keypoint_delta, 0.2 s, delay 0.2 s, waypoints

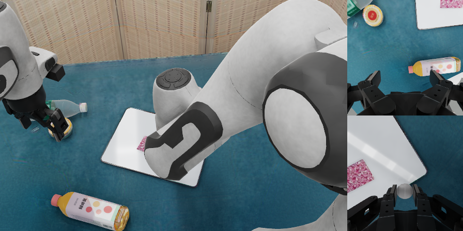R 9 792 484, 3 100 3, 65 1 -76, 27. L -302 638 477, -1 100 0, 92 1 -40, 85. Camera 875, 0 77 63, 100 0 0

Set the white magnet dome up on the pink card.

R466510560508501473473501514 L499499500506500497498501502
